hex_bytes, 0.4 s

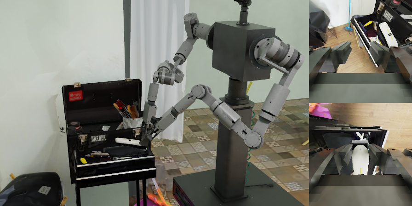R -52 820 1665, -17 98 -12, 27 -7 -96, 38. L -50 724 1487, -68 72 13, 18 0 98, 44. Camera 850, 0 34 94, 100 0 0

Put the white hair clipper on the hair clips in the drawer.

8398049358027FF809FFF80080080080080080066B
